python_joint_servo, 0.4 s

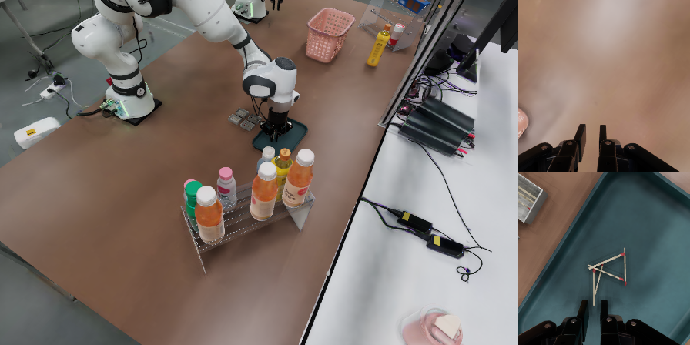R joints -3 37 17 -111 -17 145 -96, 595 -365 15, 0 0 -100, 85 53 0, 16. L joints -58 -9 4 -129 0 125 2, 320 124 292, 4 -7 -100, -80 -60 1, 18. Camera 888 -1139 884, -24 54 -81, 87 49 6
right.servo_j([-0.050, 0.651, 0.297, -1.941, -0.299, 2.539, -1.680])
right.gripper.move(0.016)
left.servo_j([-1.011, -0.158, 0.077, -2.259, 0.001, 2.175, 0.032])
left.gripper.move(0.018)

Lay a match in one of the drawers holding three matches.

right.servo_j([-0.060, 0.645, 0.305, -1.946, -0.289, 2.535, -1.689])
right.gripper.move(0.000)
